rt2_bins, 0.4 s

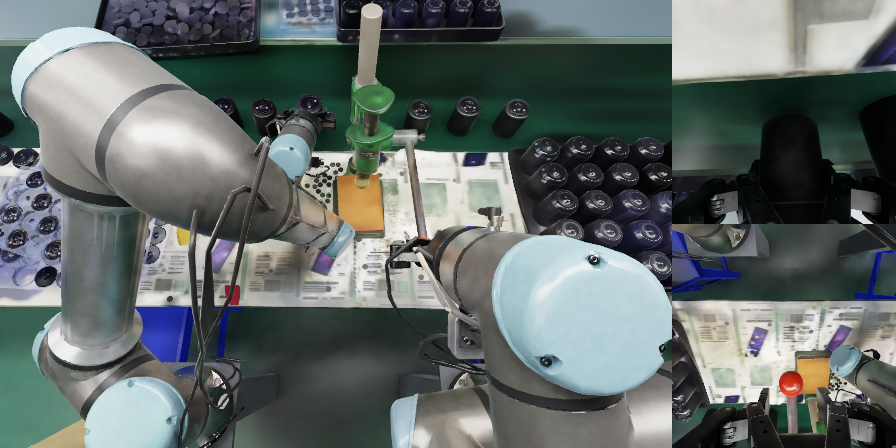R 231 -127 286, 42 0 -91, 0 100 0, 53. L 672 73 45, 83 -7 -55, 8 100 0, 64. Camera 76 1 750, 38 1 -93, 1 -100 -1

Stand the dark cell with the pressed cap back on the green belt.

0 128 128 128 128 128 128 99 128 128 119 128 127 128 0
